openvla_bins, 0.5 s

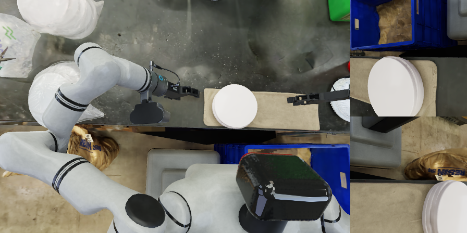R 400 -51 653, -72 10 69, -69 -8 -72, 62. L 37 -66 624, 56 10 83, -83 7 55, 62. Camera 723, 10 -13 -99

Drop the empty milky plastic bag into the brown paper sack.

142 127 119 128 128 128 255 72 121 118 135 112 126 254
